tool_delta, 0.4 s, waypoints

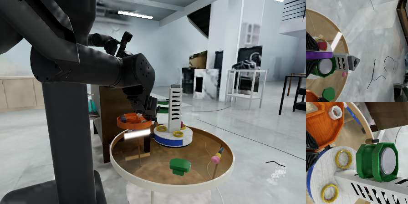R -6 213 663, 15 64 75, 98 2 -22, 3. L -68 -6 916, 76 53 -37, -44 1 -90, 10. Camera 377, 0 21 98, 100 -1 0

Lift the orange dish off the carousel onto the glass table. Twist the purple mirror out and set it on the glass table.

R432473533485500511497 L500500500500500500490
